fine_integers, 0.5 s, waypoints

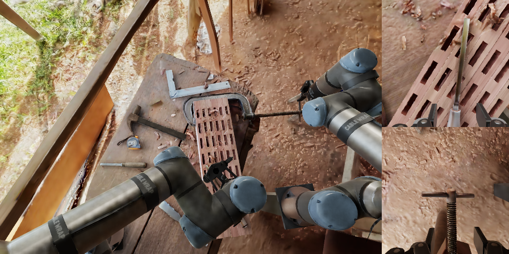R 398 -471 117, 0 0 -100, -100 5 0, 50. L 92 -80 144, 0 0 -100, 52 -85 0, 50. Camera 113 40 897, 30 -4 -95, -13 -99 0
39814,-47135,11718,21645,-22751,28,5048,9189,-7961,14385,-30227,-8462,33,5011

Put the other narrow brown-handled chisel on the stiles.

39805,-47135,11700,21648,-22745,34,5034,23614,9423,11864,-27835,-14544,29,5000
